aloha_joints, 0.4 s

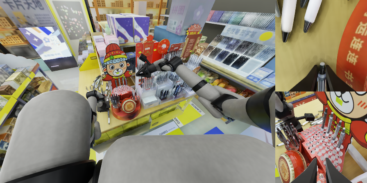R joints -34 25 -28 -102 16 36 -58, 579 46 332, 12 84 -53, 99 -15 -1, 11. L joints -8 15 13 -80 25 79 -4, 496 303 14, 19 -18 -97, 24 -94 22, 10. Torso joints 709. Base. Camera 64 63 676, 71 -3 -71, -2 -100 2
[-0.131, 0.264, 0.218, -1.392, 0.437, 1.373, -0.062, 0.12, -0.587, 0.441, -0.495, -1.778, 0.273, 0.628, -1.009, 0.12, 0.709, 0.000, 0.000, 0.000]

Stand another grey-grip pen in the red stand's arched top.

[-0.036, 0.264, 0.264, -1.596, 0.470, 1.377, -0.010, 0.00, -0.587, 0.441, -0.495, -1.778, 0.273, 0.628, -1.009, 0.12, 0.709, 0.000, 0.000, 0.000]
